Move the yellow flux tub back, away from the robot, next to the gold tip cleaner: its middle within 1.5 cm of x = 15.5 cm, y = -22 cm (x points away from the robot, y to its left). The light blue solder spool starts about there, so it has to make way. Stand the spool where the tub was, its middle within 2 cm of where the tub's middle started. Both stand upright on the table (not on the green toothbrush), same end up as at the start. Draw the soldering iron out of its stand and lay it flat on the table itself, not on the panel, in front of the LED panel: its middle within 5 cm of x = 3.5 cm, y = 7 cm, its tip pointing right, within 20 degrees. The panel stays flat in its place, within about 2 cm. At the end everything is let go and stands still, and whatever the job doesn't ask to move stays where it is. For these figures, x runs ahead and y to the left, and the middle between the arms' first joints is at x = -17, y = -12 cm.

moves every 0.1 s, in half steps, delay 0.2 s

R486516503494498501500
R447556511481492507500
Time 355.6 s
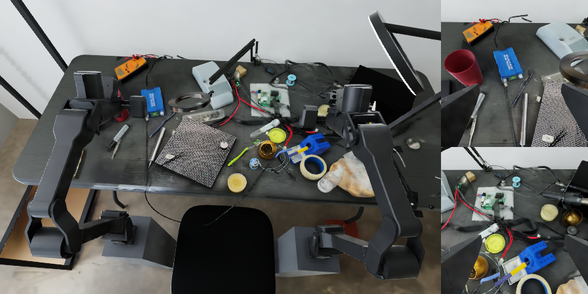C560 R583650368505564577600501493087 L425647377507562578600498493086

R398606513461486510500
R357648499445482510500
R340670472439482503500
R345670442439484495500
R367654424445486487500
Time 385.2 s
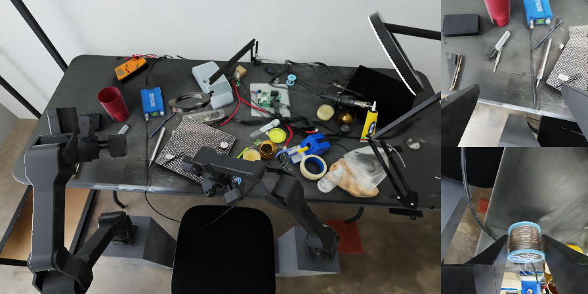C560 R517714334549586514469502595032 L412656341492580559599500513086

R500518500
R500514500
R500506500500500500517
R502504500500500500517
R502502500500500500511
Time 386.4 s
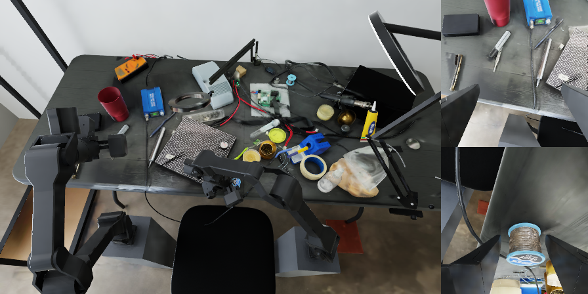C560 R517718334548587514468502595047 L412656341492580559599500513086

R523450502487496532500
R528452503487494532500
R528452505485494533500
R533454506485494533500
R533456506487496532500
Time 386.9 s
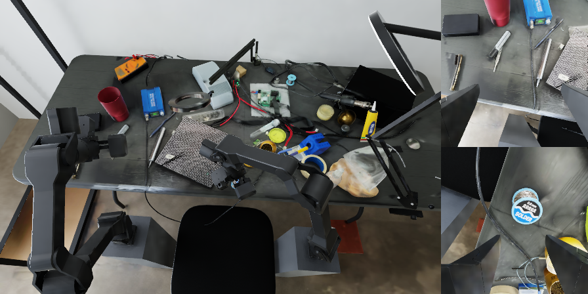C560 R522706335524597506465503593047 L412656341492580559599500513086

R534456506487496532500
R534456506487496532500
R536456505488494534500
R536456505487494532500
R521474503490496519500
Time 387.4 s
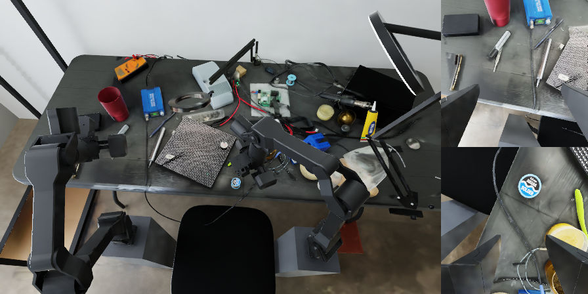C560 R530695337495600494461503592047 L412656341492580559599500513086

R504492501498498507500
hold
hold
hold
hold
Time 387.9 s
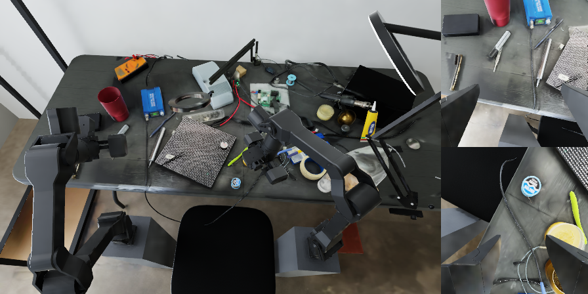C560 R534690337484598489458503591047 L412656341492580559599500513086

hold
R505500505
R517502518499500502500
R534504539497498503500
R553510555497494505500
R570512565498494507500
R583514568496494509500
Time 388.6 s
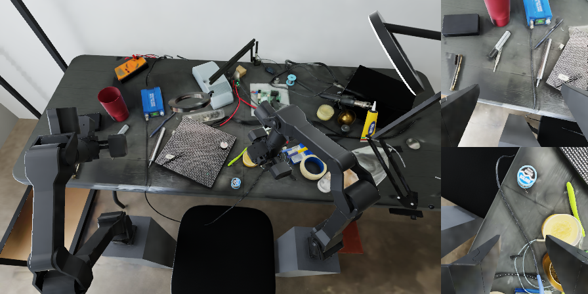C560 R539691343482598488458504591047 L412656341492580559599500513086

R595516565497494511500
R602516561500494515500
R604518552501494514500
R599516541503496514500
R588516529503496512500
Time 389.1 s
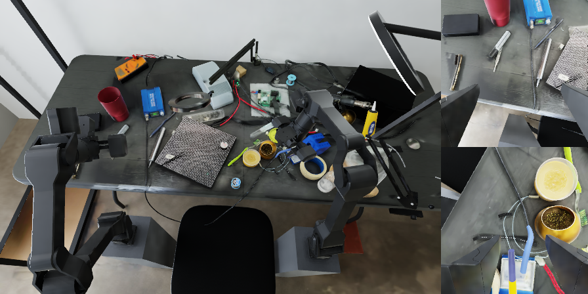C560 R562695359473595485454501589047 L412656341492580559599500513086

R567512520504498509500
R540506511503498505500
R513502503
hold
hold
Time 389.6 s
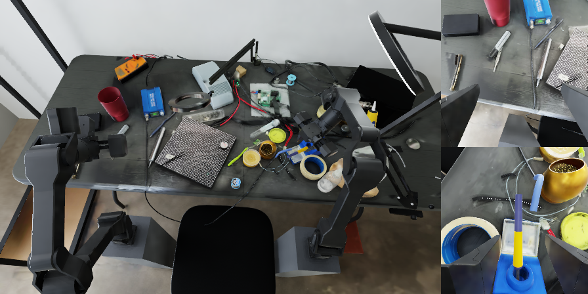C560 R578698364465593487452494588047 L412656341492580559599500513086

hold
hold
R500510498496500501485
R497522497494500501485
R493526498494500501495
R493526498494500501507
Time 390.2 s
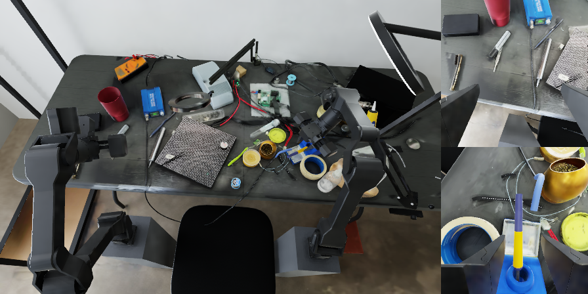C560 R578699364465592485452495587031 L412656341492580559599500513086

R493526498
R495528495494500501500
R495528495494498501500
R493526496494498501500
R493520498494500501500
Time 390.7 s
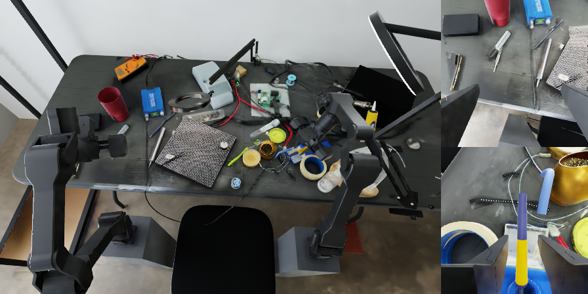C560 R577706363464591481452499588031 L412656341492580559599500513086

R496514499
R498506500498500500469
R500502500500500500469
R500500500500500500484
R500500500500500500490
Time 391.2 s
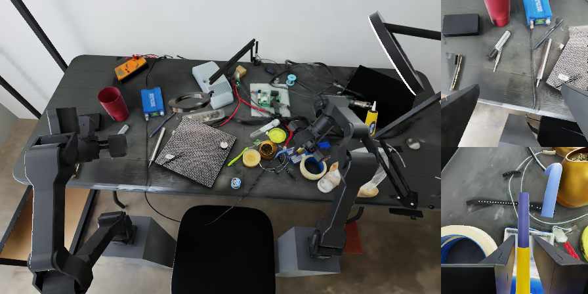C560 R576709362463590478451501587017 L412656341492580559599500513086

R500500500500500500490
R500500500500500500490
R493498498
R488498495
R483496490
R479494489
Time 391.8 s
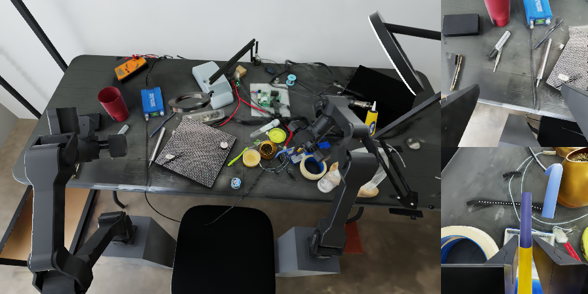C560 R575709362463590478451502587011 L412656341492580559599500513086

R477492489
R479492489
R478494487
R476494487
R476494487
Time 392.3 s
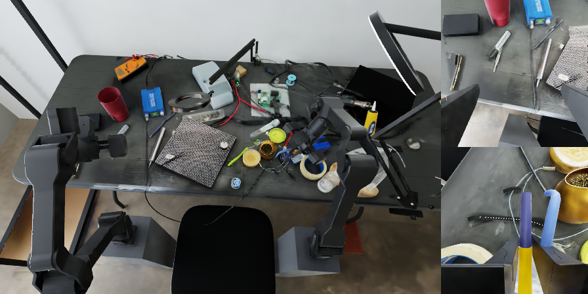C560 R570708359463590478451502587011 L412656341492580559599500513086

R476494487
R479494489
R479494489
R485478483500506500490
R492464477500514500490
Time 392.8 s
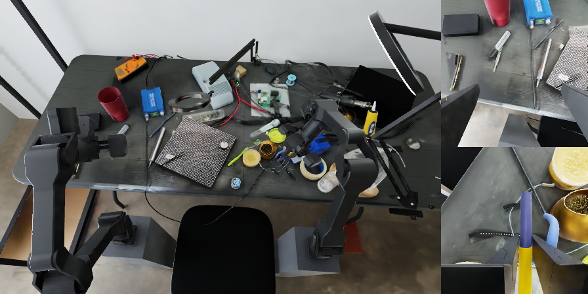C560 R565707356463590478451502587011 L412656341492580559599500513086

R495444462500524500490
R492430452498530500490
R491424447498532500490
R490424445498532499490
R494454467500520498490
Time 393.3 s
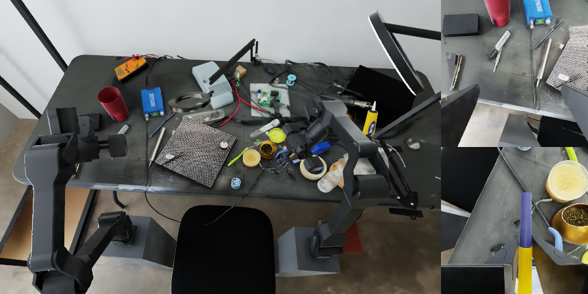C560 R562694348461591484467502595011 L412656341492580559599500513086

R498484490500508500490
hold
hold
hold
hold
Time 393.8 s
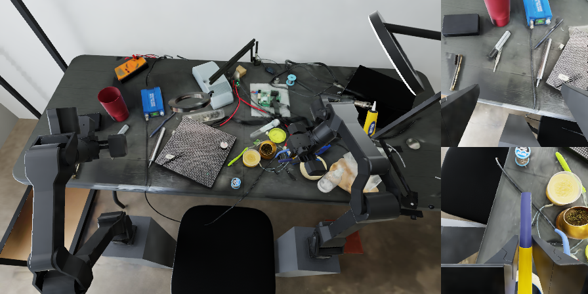C560 R562686343460591489479503598011 L412656341492580559599500513086

R497502503
R488502511500500498490
R474502521499502494490
R460504531500506492490
R446506538500508492490
R429508545500508492490
R413510547500510492490
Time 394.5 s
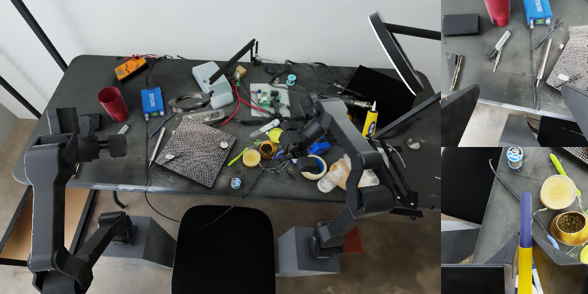C560 R555687347463592488481505598011 L412656341492580559599500513086

R395516543502512491490
R380518538502512491490
R365518530504514493490
R354520518505516497490
R344524502504516499490
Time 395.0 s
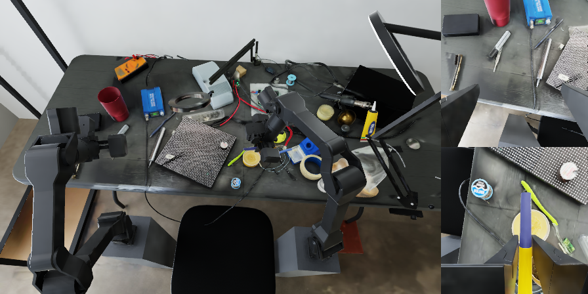C560 R530691357471595492490505599011 L412656341492580559599500513086

R340526487502516501490
R340524470503516503490
R343526457503516505490
R352526444504516507490
R365526437502514508490
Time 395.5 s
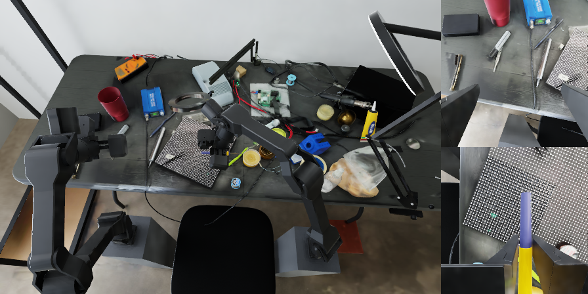C560 R491699354471596500504501600011 L412656341492580559599500513086

R381524435500512508490
R402518438498510509490
R422514445498510509490
R442510457500506506490
R467506475
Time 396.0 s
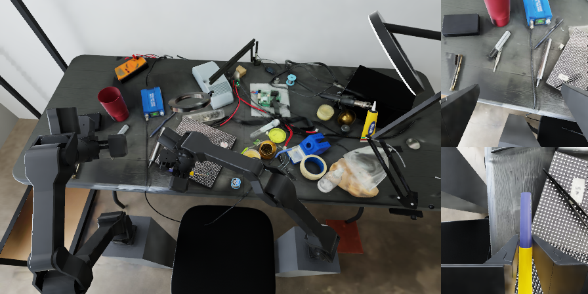C560 R461705339466594505514500599011 L412656341492580559599500513086

R488500493
hold
hold
hold
hold
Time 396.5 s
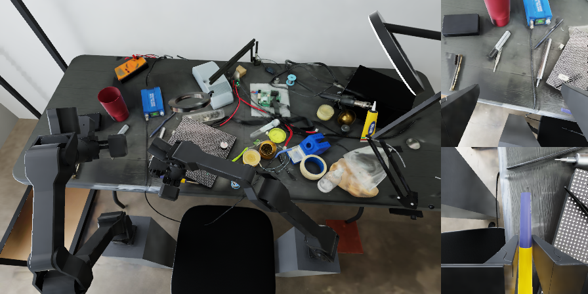C560 R455707334464593505516500599011 L412656341492580559599500513086

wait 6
R492508502
R483514504
R483518506
R485520506
R489526505
R491526506
R493526506
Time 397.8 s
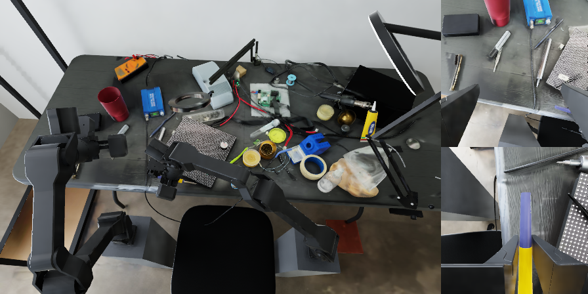C560 R452711335464593505516500599011 L412656341492580559599500513086

R497526505
R499526502
R499528502
R499520504
R501514504
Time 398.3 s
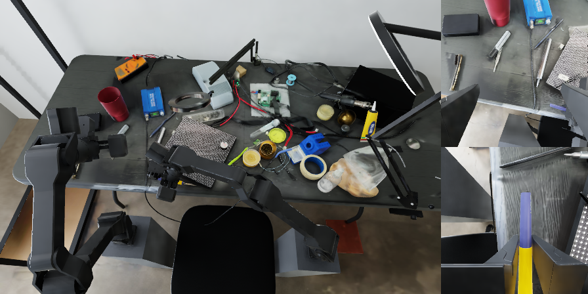C560 R450717336464593506516500599011 L412656341492580559599500513086

R500506502500502500514
R500502500500502500514
R501502498500500500513
hold
hold
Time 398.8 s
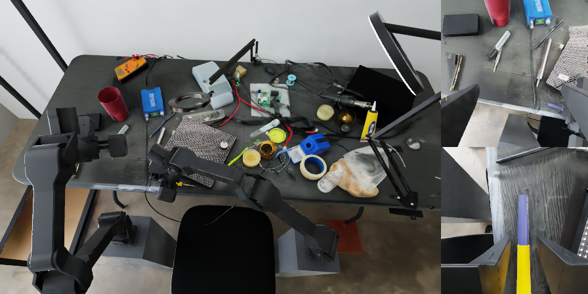C560 R450720337464593506517500599025 L412656341492580559599500513086

hold
hold
R502482500
R506460499
R522428499
R538408495
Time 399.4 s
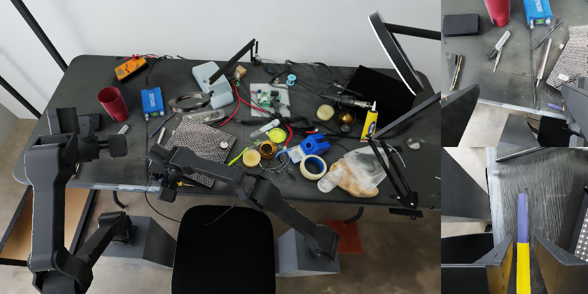C560 R451718336465593506517500599023 L412656341492580559599500513086

R554406493500500502528
R563412488500500500528
R541450492500500500514
R514482499
hold
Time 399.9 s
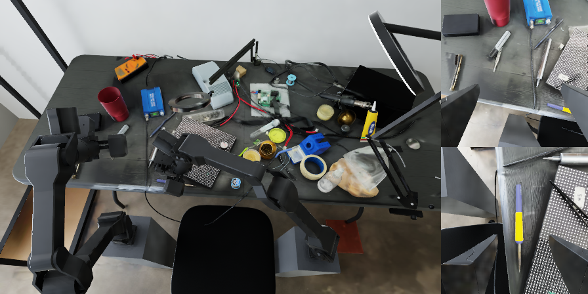C560 R461697335464593506518500598052 L412656341492580559599500513086

hold
hold
hold
hold
hold
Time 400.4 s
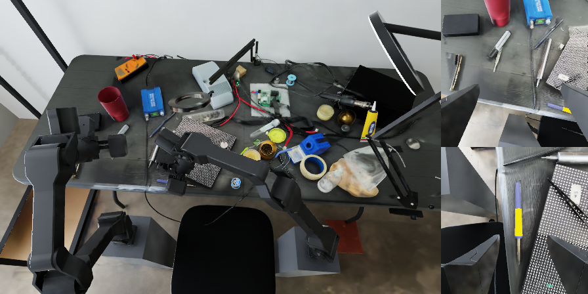C560 R462696335464593506517500598050 L412656341492580559599500513086

hold
hold
hold
hold
hold
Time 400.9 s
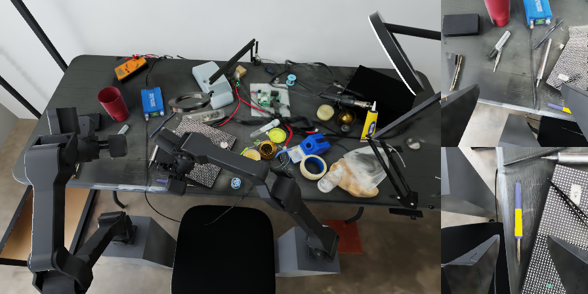C560 R462696335464593506517500598050 L412656341492580559599500513086

hold
hold
hold
hold
hold
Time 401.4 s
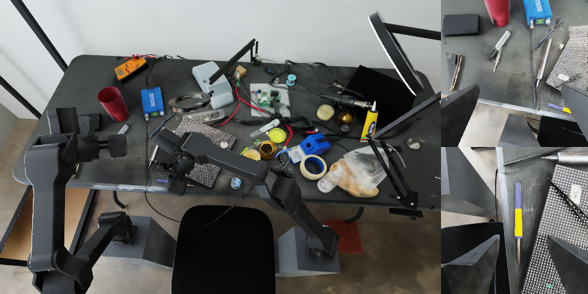C560 R462696335464593506517500598050 L412656341492580559599500513086

done
